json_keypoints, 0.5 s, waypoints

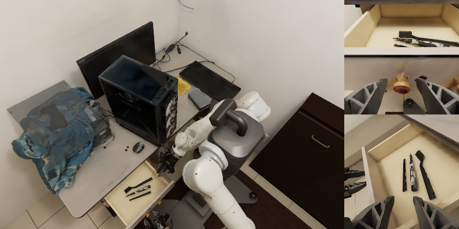R 218 217 25, 12 78 -62, 81 -44 -39, 29. L 128 411 -61, 84 -7 -54, -8 -100 0, 42. Camera -70 463 1194, 35 -43 -83, -77 -64 1
{"right": {"points": [203.5, 123.7, 98.9, 198.7, 227.5, 34.1, 238.0, 206.1, 15.1]}, "left": {"points": [27.5, 419.8, 3.8, 125.6, 380.7, -61.0, 130.7, 442.2, -61.0]}}

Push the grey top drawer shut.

{"right": {"points": [196.8, 106.1, 110.0, 193.0, 211.8, 48.2, 232.5, 189.8, 28.0]}, "left": {"points": [27.2, 419.6, 3.5, 125.3, 380.5, -61.3, 130.4, 442.1, -61.2]}}
